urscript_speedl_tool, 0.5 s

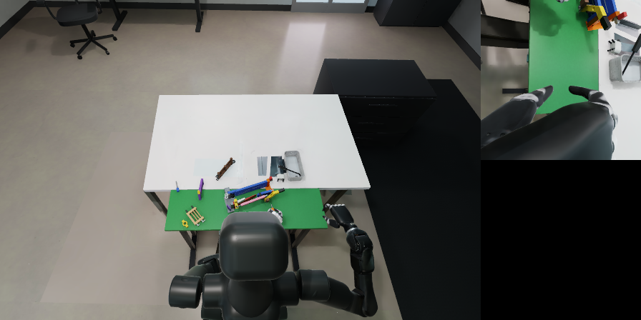R 398 1077 421, -43 83 36, -2 -41 91, 21, tips 2 92 166, 2 133 185, -10 96 122, -27 101 119, -48 106 117. L 178 1176 477, 3 41 91, 83 -52 21, 13, tips -4 107 162, -3 142 170, 7 110 114, 24 113 115, 42 111 114. Camera 1249, 1 83 56, 100 -1 0

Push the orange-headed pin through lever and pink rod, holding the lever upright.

speedl(in_tool([0.000, 0.000, 0.000, 0.00, 0.00, 0.00]), a=5) # right
rq_move(185) # right
set_thumb([0.000, 0.000, 0.000]) # right
set_index([0.000, 0.000, 0.000]) # right
set_middle([0.000, 0.000, 0.000]) # right
set_ring([0.000, 0.000, 0.000]) # right
set_little([0.000, 0.000, 0.000]) # right
speedl(in_tool([0.006, -0.003, -0.006, 0.03, 0.00, -0.06]), a=5) # left
rq_move(255) # left
set_thumb([0.000, 0.000, 0.000]) # left
set_index([0.000, 0.000, 0.000]) # left
set_middle([0.000, 0.000, 0.000]) # left
set_ring([0.000, 0.000, 0.000]) # left
set_little([0.000, 0.000, 0.000]) # left
